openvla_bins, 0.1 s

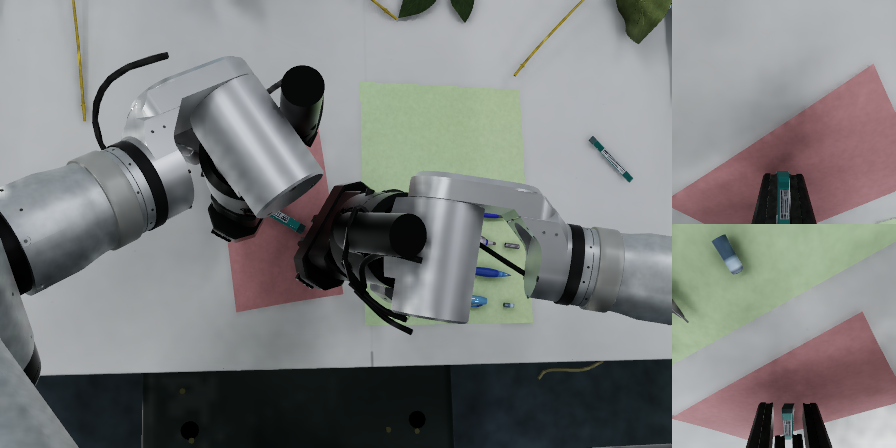R -25 9 843, -44 -1 90, -46 86 -22, 21. L -93 -28 840, -10 19 98, 47 -86 21, 8. Camera 860, 19 -14 -97

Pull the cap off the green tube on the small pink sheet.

127 127 130 128 128 128 64 128 128 128 128 128 128 0
